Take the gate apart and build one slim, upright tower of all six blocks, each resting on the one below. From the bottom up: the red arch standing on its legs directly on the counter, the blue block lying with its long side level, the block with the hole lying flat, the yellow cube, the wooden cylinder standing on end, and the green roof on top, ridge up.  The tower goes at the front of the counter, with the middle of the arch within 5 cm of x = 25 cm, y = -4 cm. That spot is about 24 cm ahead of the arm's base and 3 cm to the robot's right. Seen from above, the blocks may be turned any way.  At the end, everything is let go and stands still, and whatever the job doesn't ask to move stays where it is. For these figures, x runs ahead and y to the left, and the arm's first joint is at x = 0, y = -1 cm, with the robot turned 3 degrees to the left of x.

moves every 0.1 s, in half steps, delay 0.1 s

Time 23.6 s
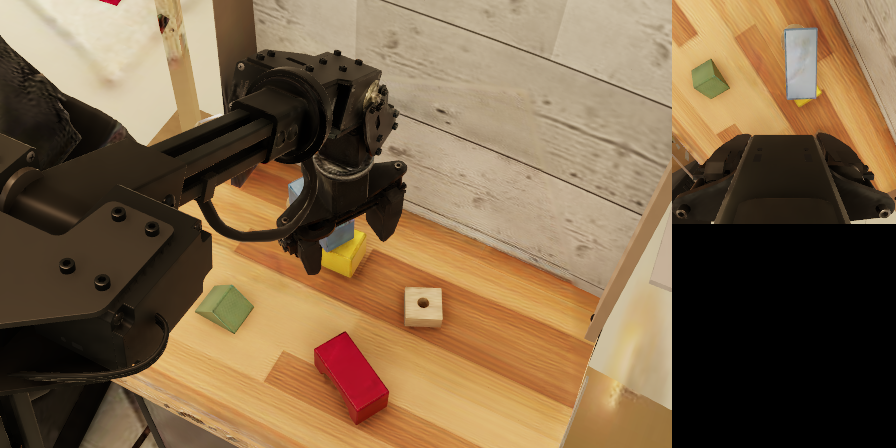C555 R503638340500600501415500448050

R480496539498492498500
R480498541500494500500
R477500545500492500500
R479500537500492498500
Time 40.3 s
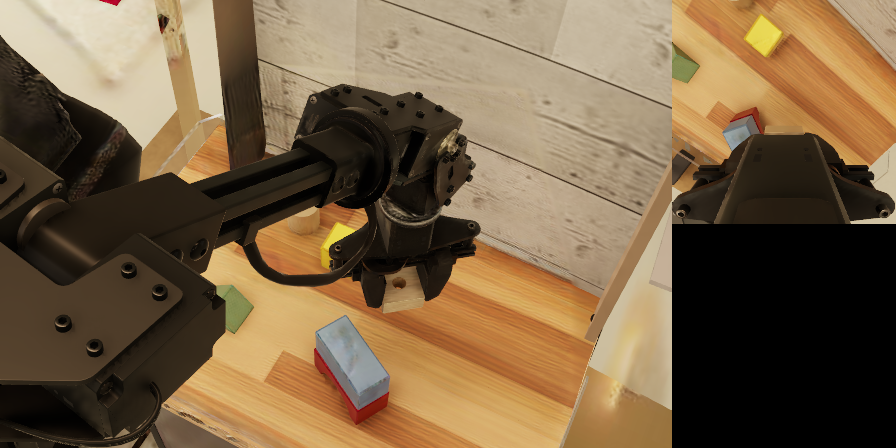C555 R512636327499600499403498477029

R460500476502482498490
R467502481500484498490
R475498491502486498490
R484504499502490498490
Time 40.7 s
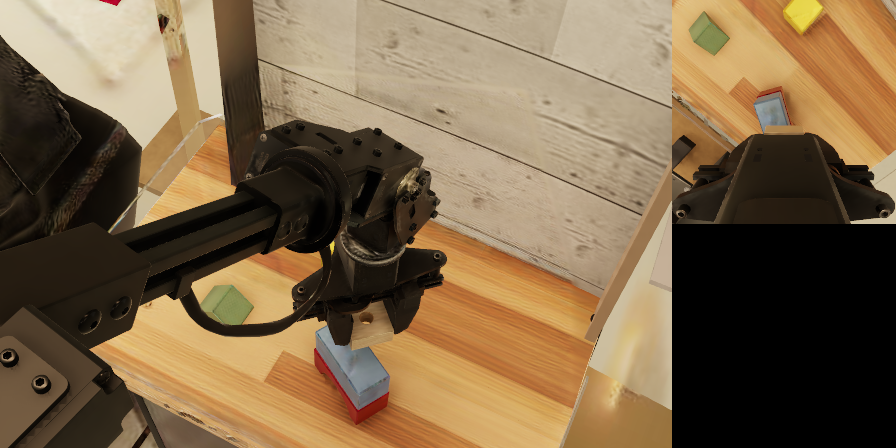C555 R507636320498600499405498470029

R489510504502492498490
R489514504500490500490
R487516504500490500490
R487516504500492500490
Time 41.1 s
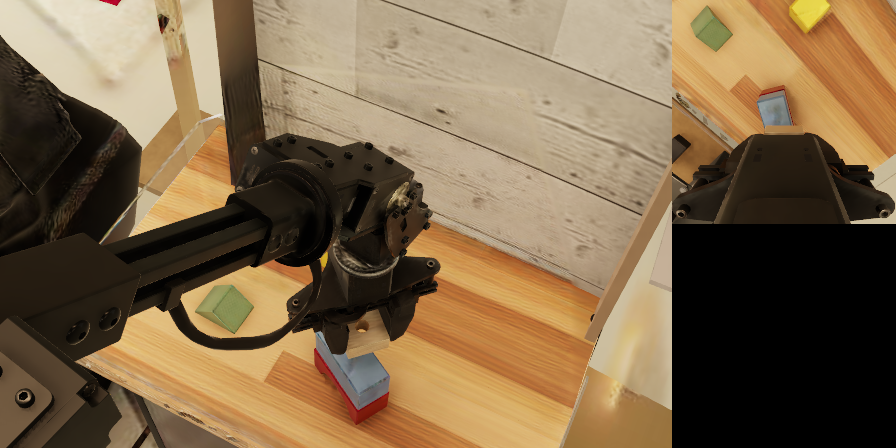C555 R506637320500600500405500467029

R487516502500492500490
R489512504500492500490
R489506504498492500490
R491504506498494500490
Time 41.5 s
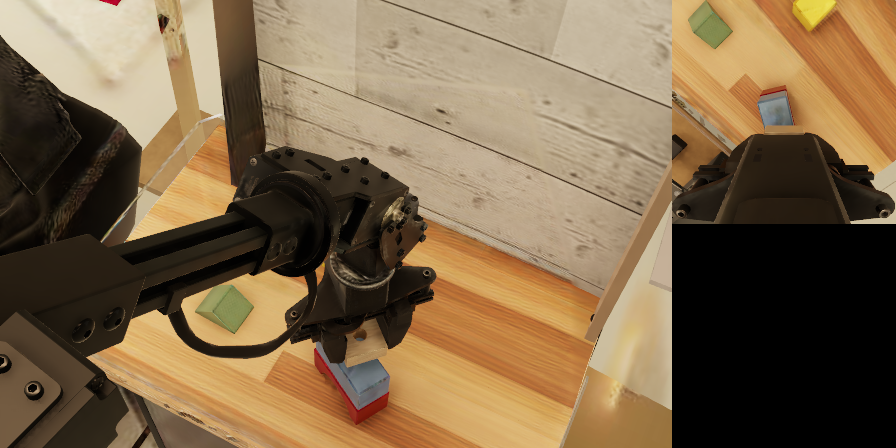C555 R506639319500600501406500466029

R489504506500494502490
R489500506500494500490
R491500506500494500490
R491500506
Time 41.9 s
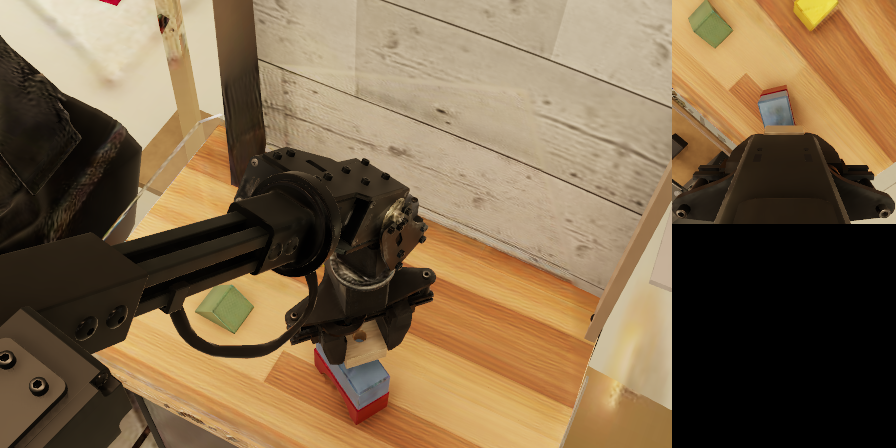C555 R506639319500600500406500466029

R493500507
R495500505
R496500501
hold
hold
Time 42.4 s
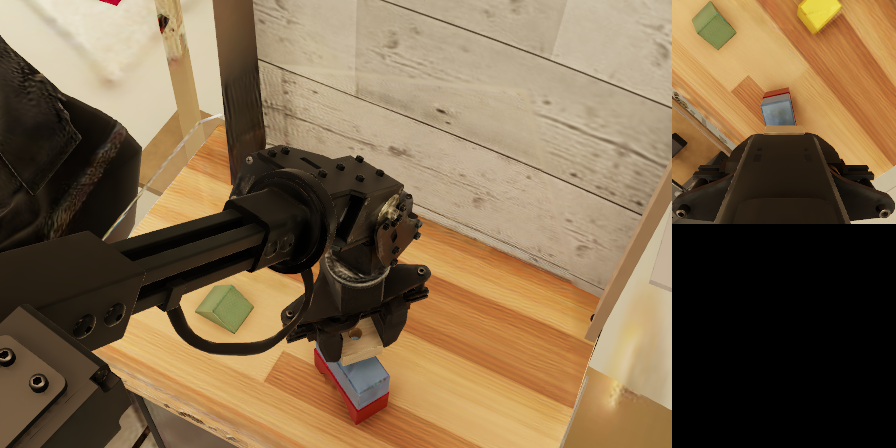C555 R505639319500600500407500464029

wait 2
R498506498
R497512495
R497512495
R498514498
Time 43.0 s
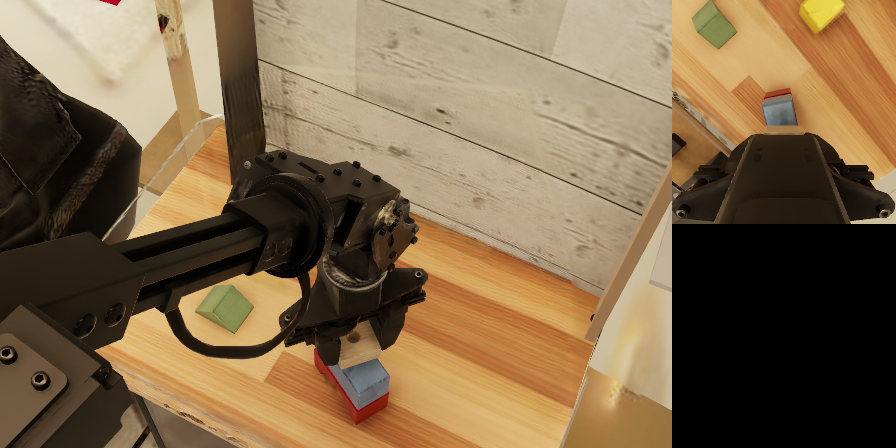C555 R505640319500600500407500464029

R498516498
R500514500
R500512500
R498512498
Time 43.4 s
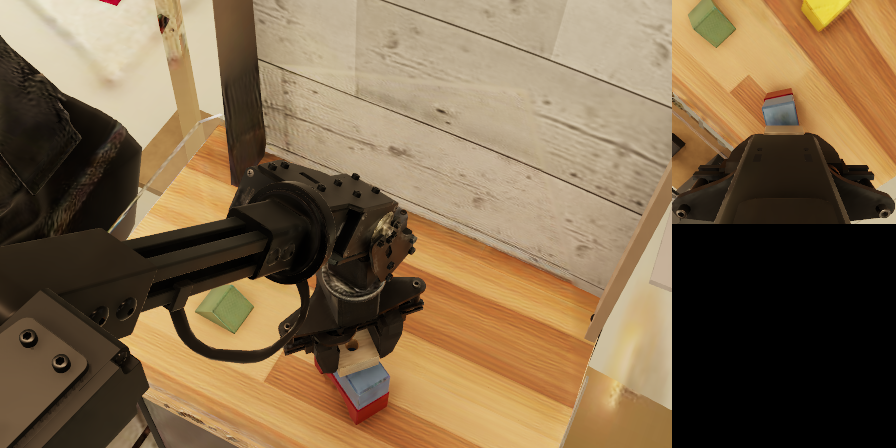C555 R505643319500600500407500464029

R500508500
R500504500
hold
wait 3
R500500500500500500523
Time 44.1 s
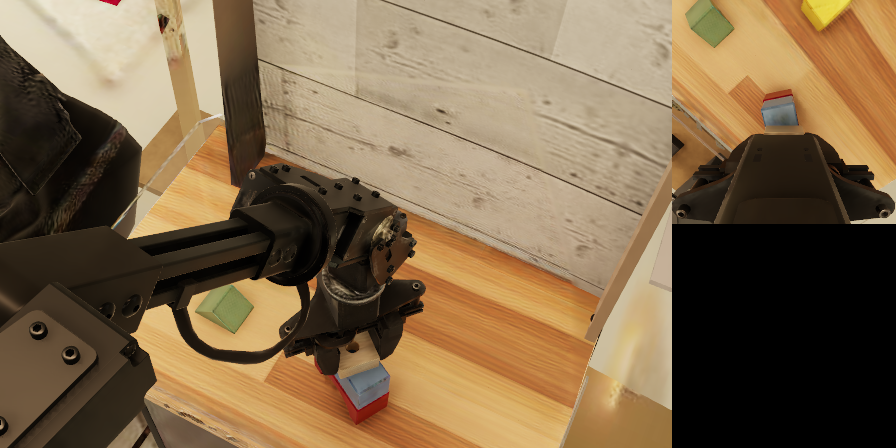C555 R505644319500600500407500464029

R498498500500500500523
R500496498500500500516
R500492498
R500470500
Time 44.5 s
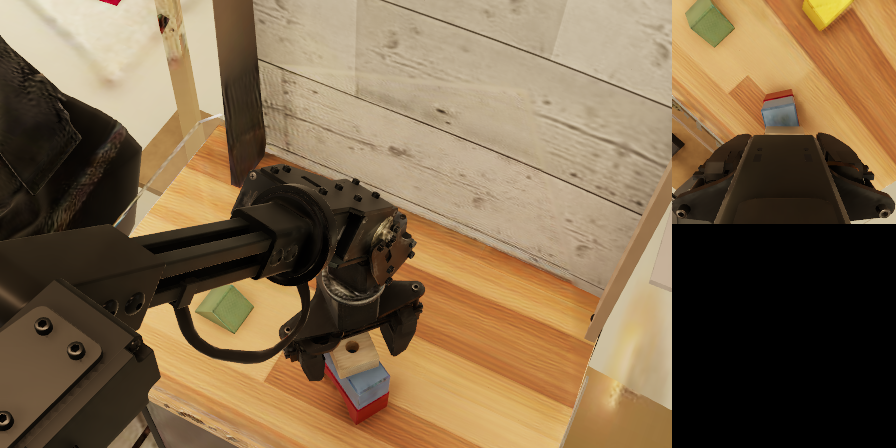C555 R505644319500600500407500464050

R500450500
R500446522502488498500
R501450549505476497500
R498472565502466498500
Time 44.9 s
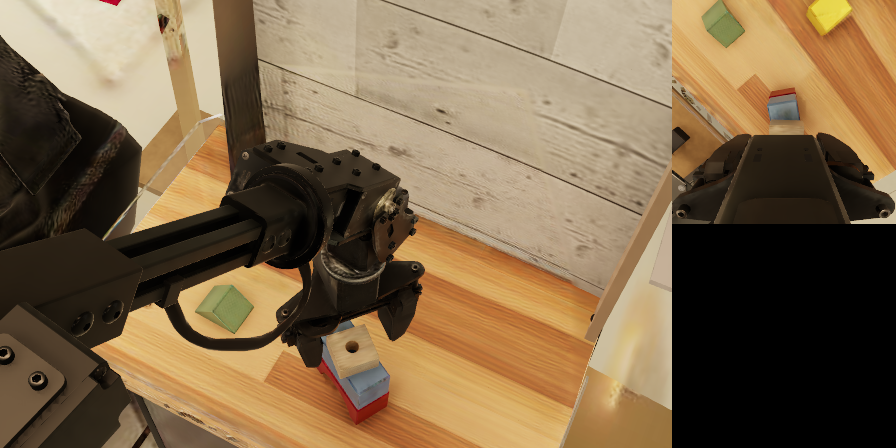C555 R504638321499600499409498459050

R493488568500462500500
R493506568498462502500
R493510566498462500500
R494518564500462500500
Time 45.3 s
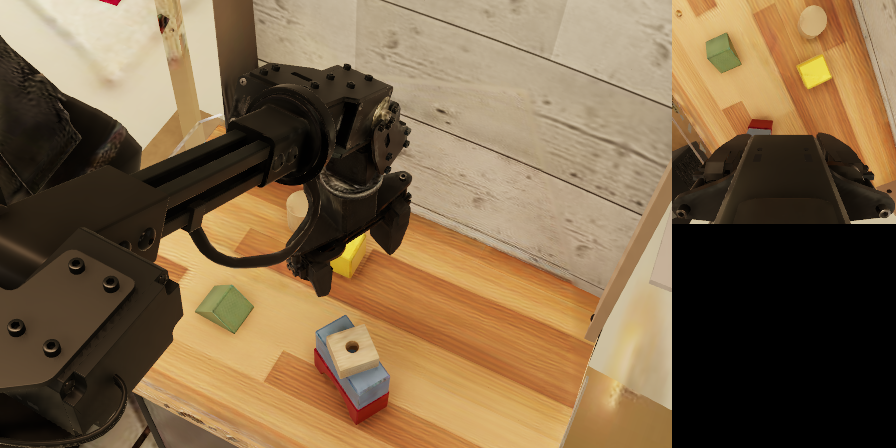C555 R504635333500600501421500439050

R491522559500464502500
R495514538500478502500
R497518528500482500500
R499522524500478500500
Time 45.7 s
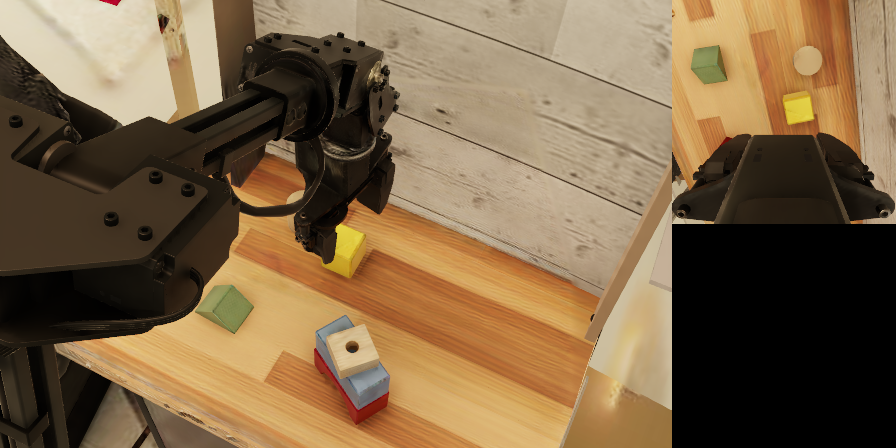C555 R503640343499600499439499421050

R497524524500480500500
R500516520500486498500
R500512512502490498500
R500512508502494500500
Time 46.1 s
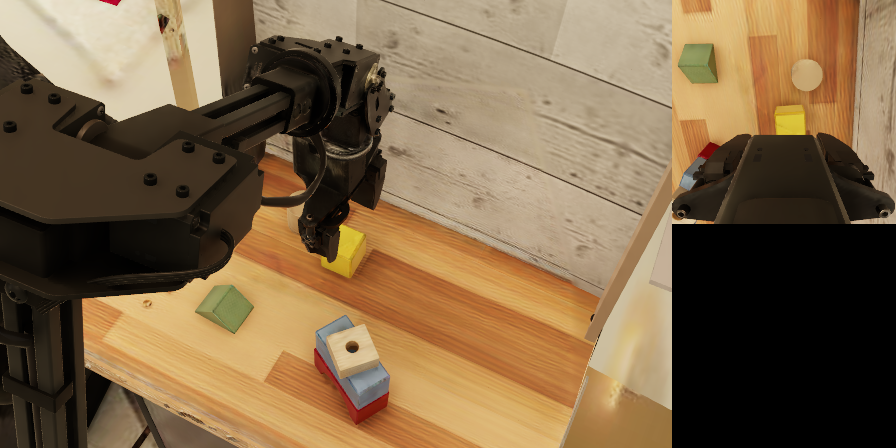C555 R503644346499600498448498414050

R501512504500496500500
R502512502500494500500
R501510504502494498500
R500510502502496500500
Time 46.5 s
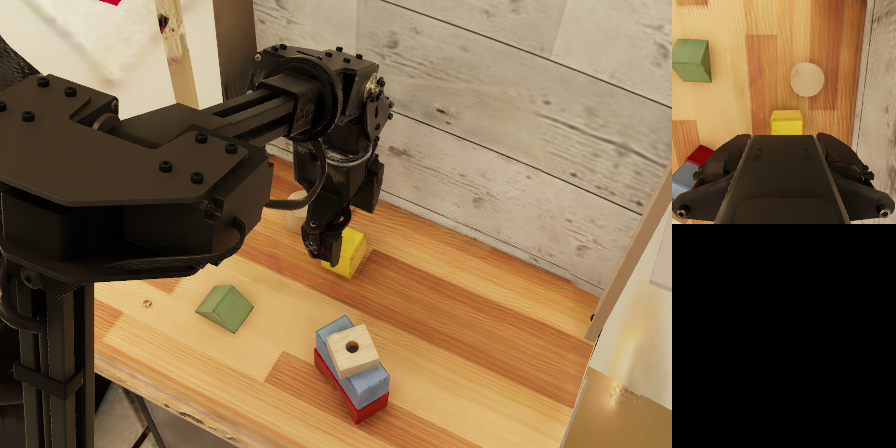C555 R503647347499600498453498412050

R500506502
R502502502
hold
hold
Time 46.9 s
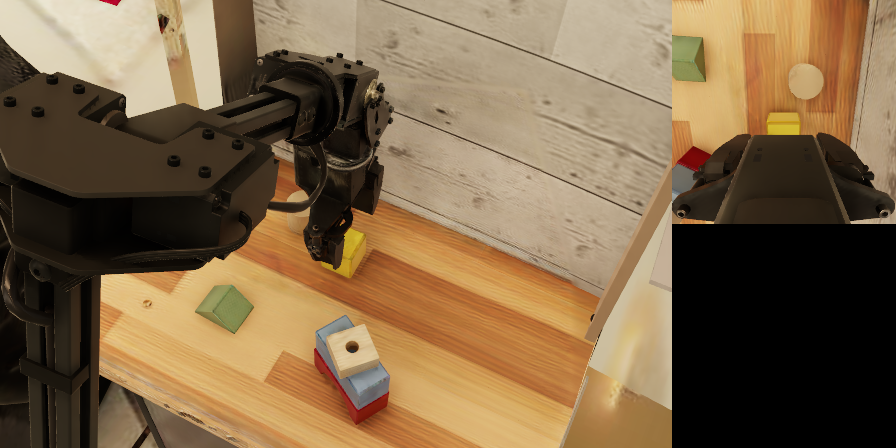C555 R503649348500600499455499411050

R502496502
R502496502
R502496502
hold
R498508498
R496518497
R497516495
R497518495
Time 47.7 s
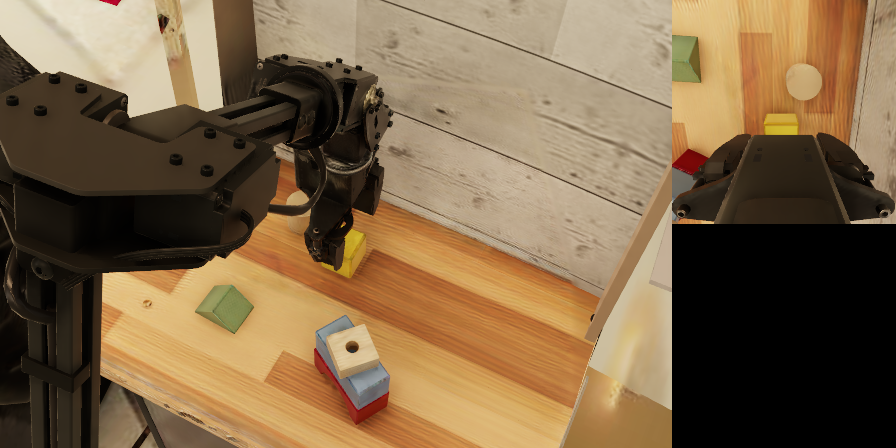C555 R503650348500600500455501411050

R496518497
R497522495
R497520495
R496520497
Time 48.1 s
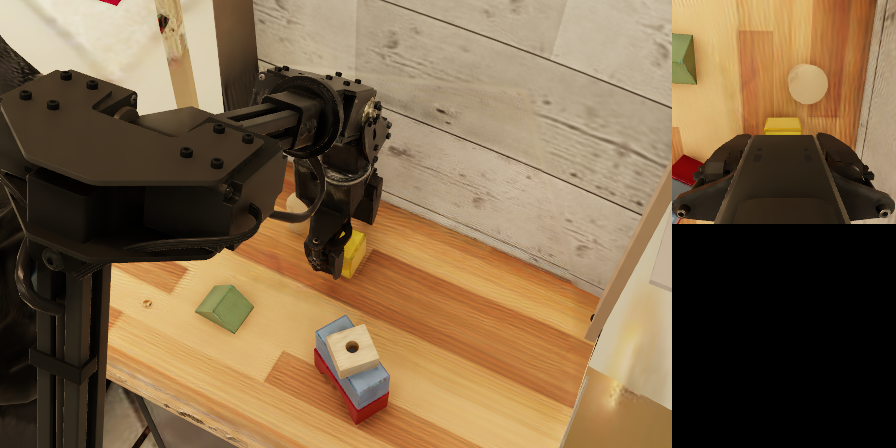C555 R503653348501600501455501411050

R498518498
R496514497
R496508497
R498504500
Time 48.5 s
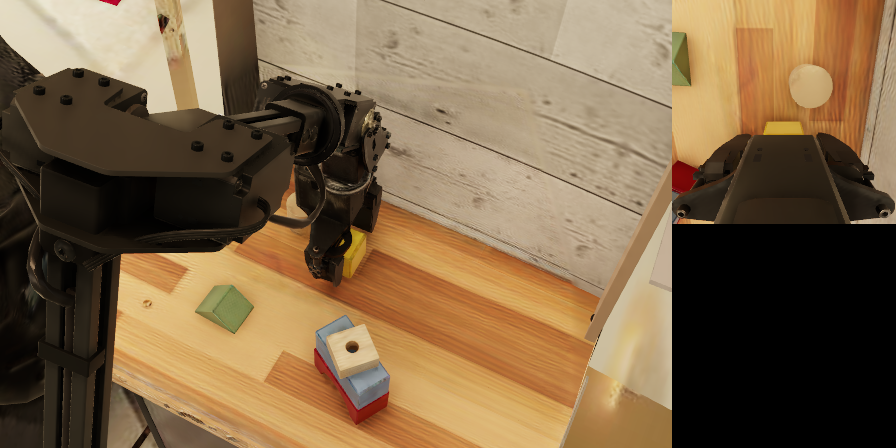C555 R503656348500600500455500411050

hold
R498504500
hold
hold
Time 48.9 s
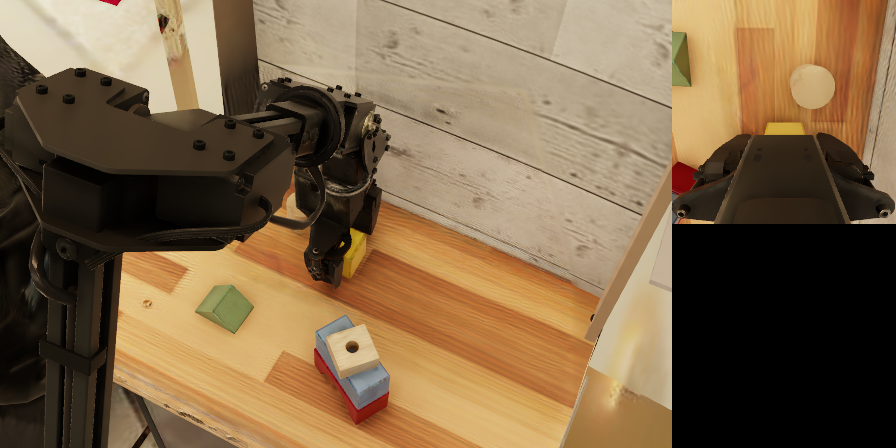C555 R503656348500600500455500411050

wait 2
R500500500500502500468
R500500500500502500468
R500500500500500500481
R498500498500500500490
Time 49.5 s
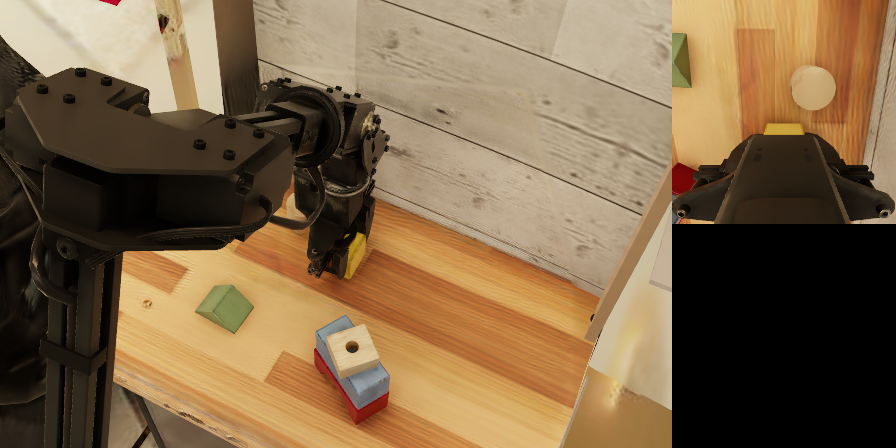C555 R503656348500600500455500411029

R500500500500502500490
R500500500500500500490
R500474500500504498490
R500450498500508500490
R503420486500520500490
R508396477502532498490
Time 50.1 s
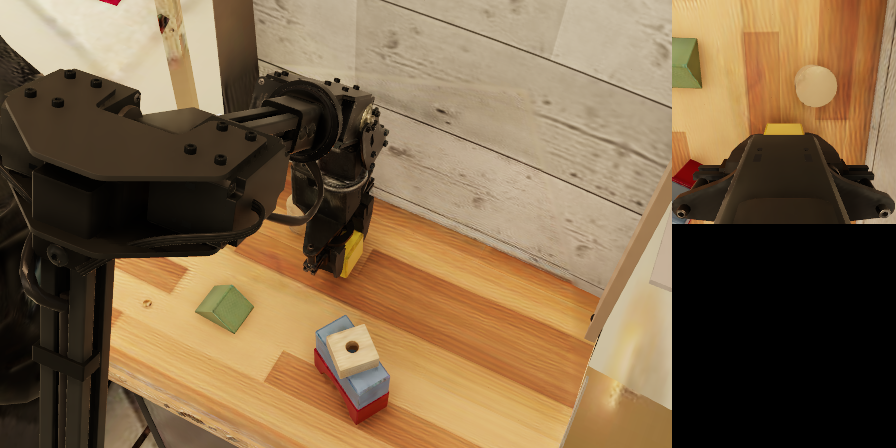C555 R502654347499600498453498412029

R515394456503534496490
R520402437503536496490
R523432423502534498490
R527454424502532498490
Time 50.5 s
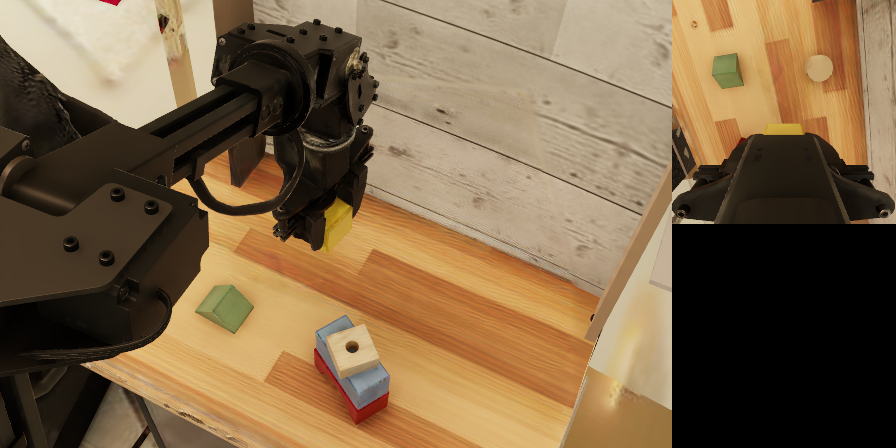C555 R499635340499600499437498423029

R534468419500534498490
R531478443500524498490
R528492448500522498490
R525504446498524500490
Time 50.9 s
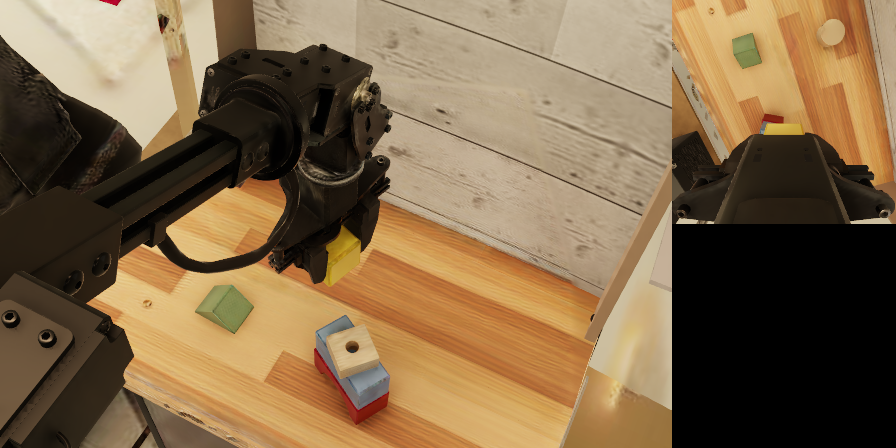C555 R501630330499600500427499431029

R525506446498524500490
R527502456500522498490
R525500464500518498490
R521506474502516498490
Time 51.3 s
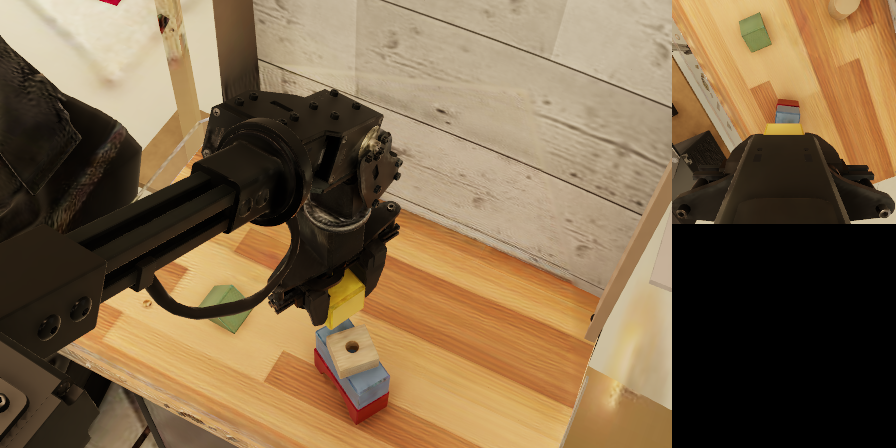C555 R502631323498600498422497438029

R520510481502514498490
R519510483500514498490
R519512485500514498490
R517514485498512498490
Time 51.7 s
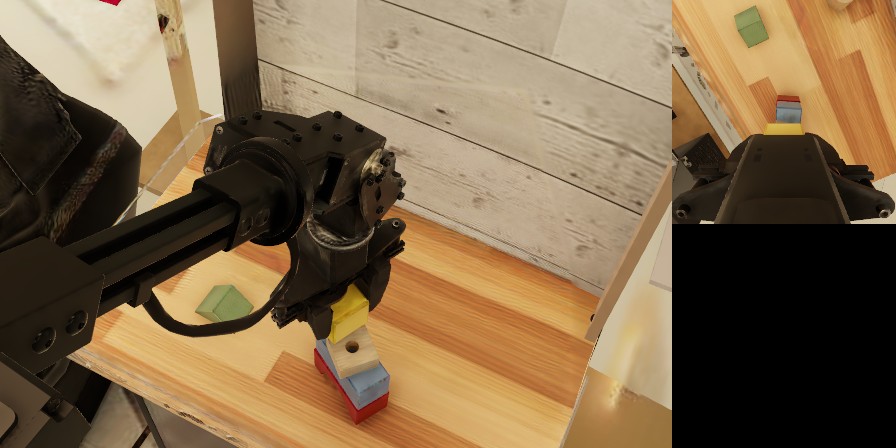C555 R502633321499600500420499440029

R518514483498512500490
R519508485500510500490
R517504485498510500490
R517500485498508498490
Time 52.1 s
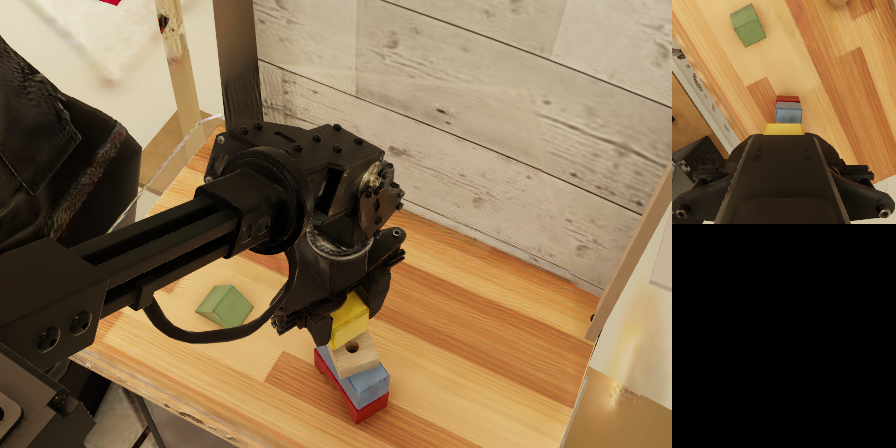C555 R502635321499600500419500442029

R517500487500508498490
R517500487500510500490
R517498487500508500490
R512500490498506500490
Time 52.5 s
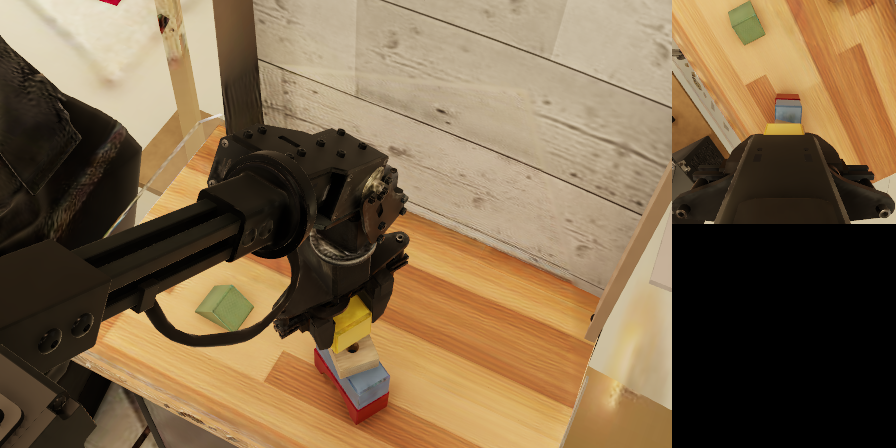C555 R503635321499600500418500443029

R507498495
R502500498
hold
hold
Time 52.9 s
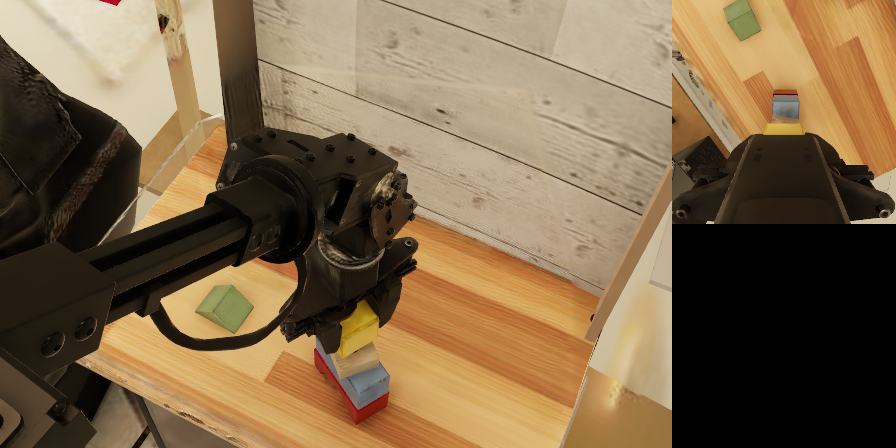C555 R504635320499600500417500445029

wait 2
R502506498
R501510496
R501512494
R501512496
R500516498
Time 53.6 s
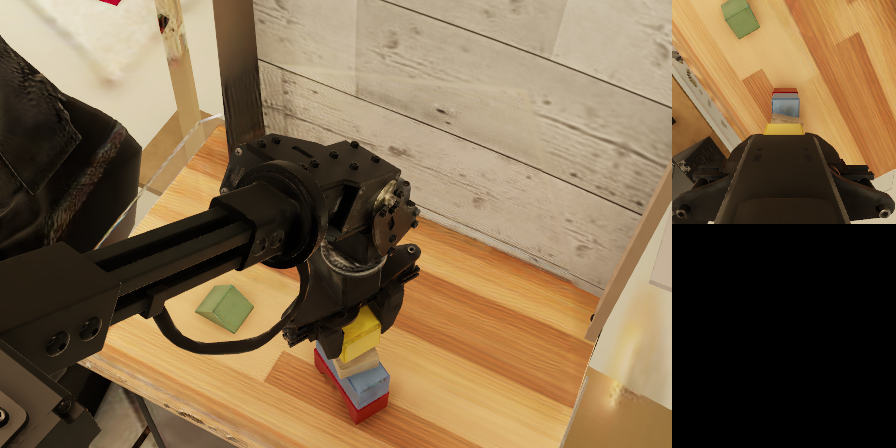C555 R505636319499600500416499446029

R498514500
R498514498
R498514498
R498510500
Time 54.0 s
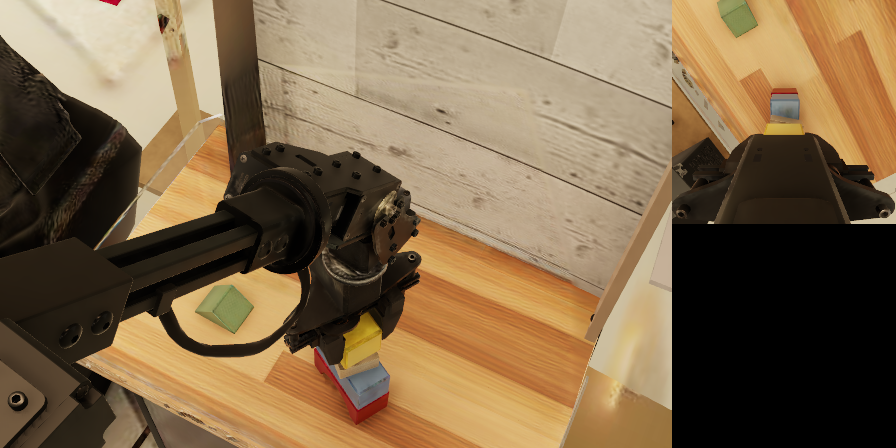C555 R505638319499600500416500446029

R498504500
R498504498
R498504500
R498506500
R498504500
R498504498
R500500500
R500500500
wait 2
R498498500500500500522
R500494500500500500522
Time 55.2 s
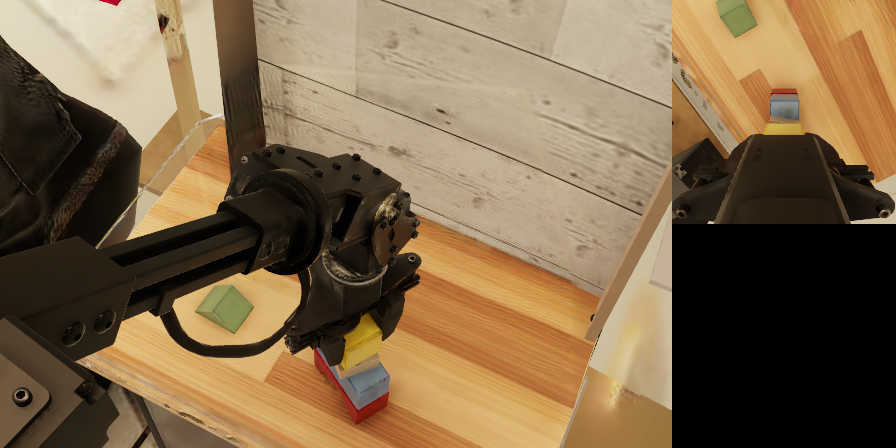C555 R505638319499600500416500446029

R500494500500498500516
R500492502
R502470502
R500448500
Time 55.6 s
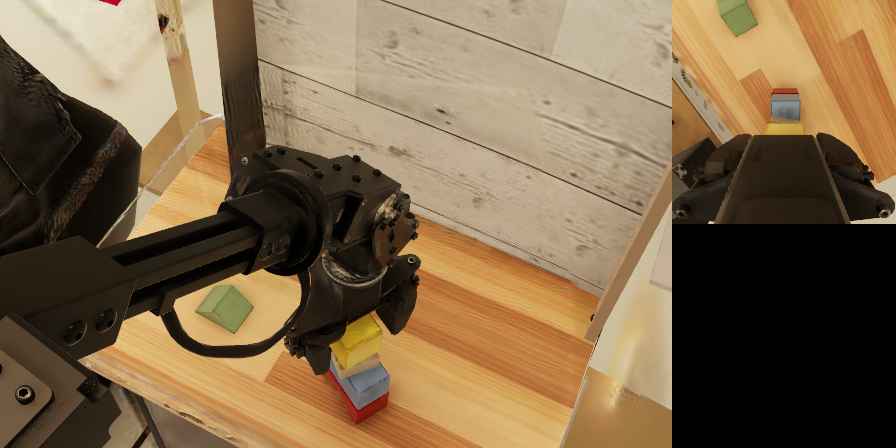C555 R504639318498600499416498446050

R497426514502502498500
R494410529
R486444554505502495500
R474486570503502496500
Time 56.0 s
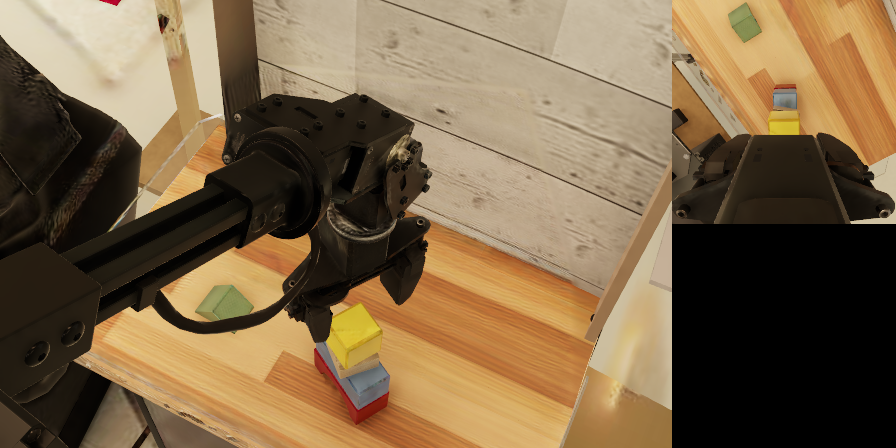C555 R505627320498600499413498451050

R465506577500498498500
R464508558498492500500
R464512558500492500500
R464516569502496498500
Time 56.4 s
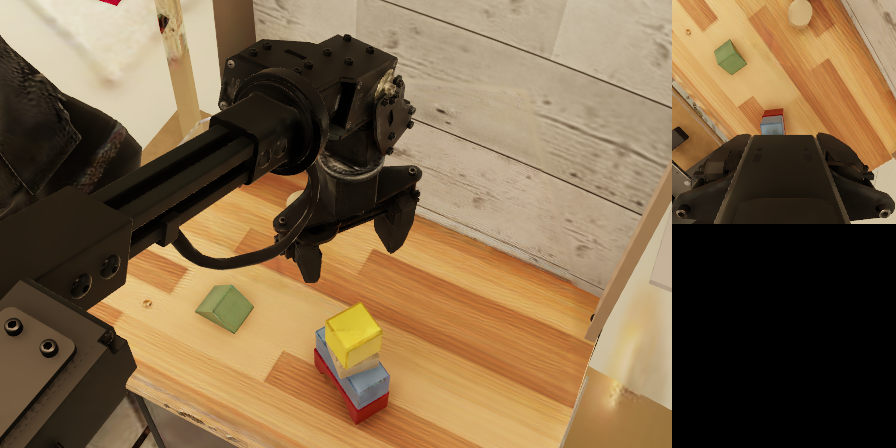C555 R504628331498600499410498456050

R461524578500498498500
R463516556500494500500
R461520554500492500500
R463524564502498498500
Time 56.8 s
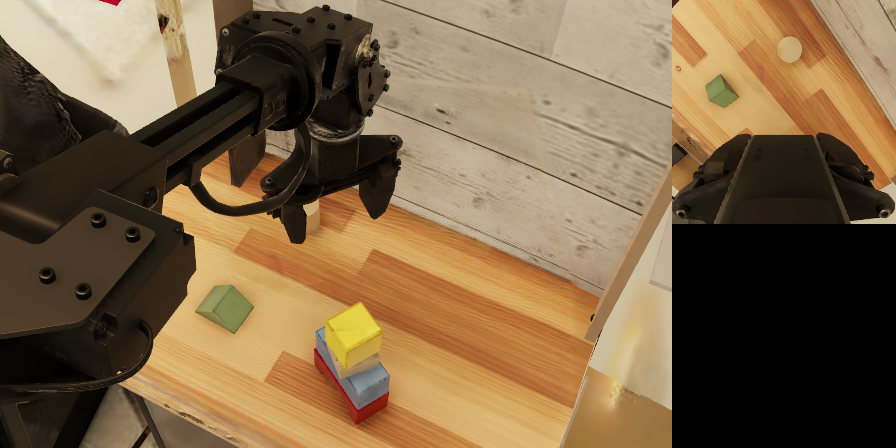C555 R501632341499600499409498460050

R457534573502498500500
R460524551500494500500
R463526542500492500500
R466528540502494500500
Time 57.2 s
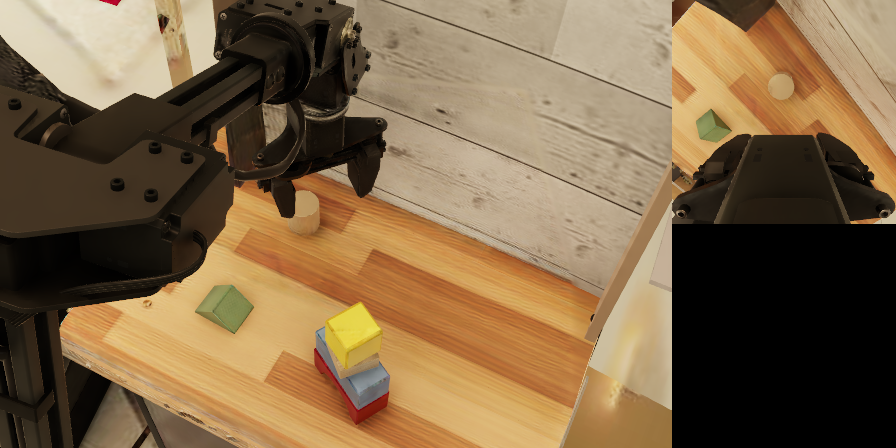C555 R499638350499600499407499463050

R466528538500496500500
R465524532
R468514527502494498500
R472512519502494498500
